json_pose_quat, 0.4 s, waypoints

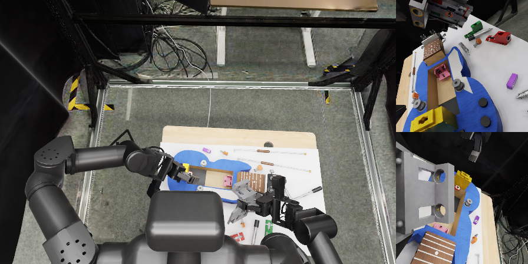R 221 -219 212, 36 70 -62, 38 -72 -58, 95. L 305 -8 214, -6 -73 -69, 55 55 -63, 107. Camera 59 -16 1364, 36 -1 -93, 3 -100 2
{"right": {"position": [0.221, -0.219, 0.212], "rotation": [0.358, -0.893, -0.114, -0.247], "gripper": 0.095}, "left": {"position": [0.305, -0.008, 0.214], "rotation": [0.088, 0.273, 0.876, -0.387], "gripper": 0.107}}

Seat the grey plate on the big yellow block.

{"right": {"position": [0.236, -0.138, 0.241], "rotation": [0.435, -0.771, -0.353, -0.302], "gripper": 0.054}, "left": {"position": [0.286, -0.036, 0.282], "rotation": [0.132, 0.531, 0.728, -0.412]}}
